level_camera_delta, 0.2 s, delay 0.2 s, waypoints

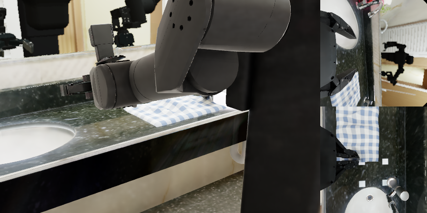R 160 351 1185, -11 98 16, 82 0 57, 9. L -184 242 886, -43 27 86, 89 -2 45, 108. Camera 380, 0 32 95, 100 0 0

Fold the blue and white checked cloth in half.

R450420470501500501496
